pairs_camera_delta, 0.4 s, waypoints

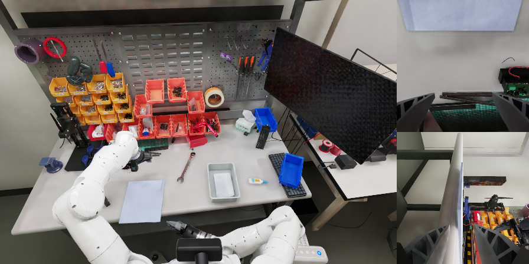R -143 458 1024, -91 -28 30, -2 -71 -71, 28. L -314 161 1129, -2 39 92, -100 3 -3, 66. Camera 1058, 0 -70 -71

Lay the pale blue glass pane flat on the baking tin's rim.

R: position x=-8 y=+6 z=+0 rotation rx=-0.4 ry=-0.5 rz=+0.5 grip=+1 | L: position x=+0 y=-8 z=-6 rotation rx=+0.5 ry=+0.0 rz=+0.2 grip=+1
